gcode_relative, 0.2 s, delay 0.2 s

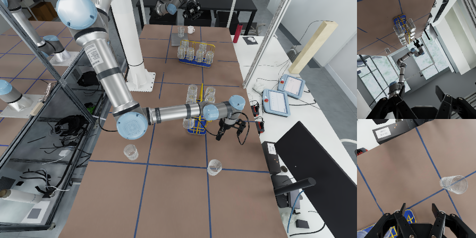R 659 -643 155, -1 -5 -100, -49 -87 5, 80. L 450 169 528, 3 -100 3, 86 4 50, 88. Camera 403 -1122 1004, -2 57 -82, 100 5 1

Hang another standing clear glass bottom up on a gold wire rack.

T1 G91 G1 X-6.4 Y-29.1 Z-5.8 A0.0 B0.0 C0.0 S79.8
T2 G91 G1 X0.0 Y0.0 Z0.0 A0.0 B0.0 C0.0 S87.7
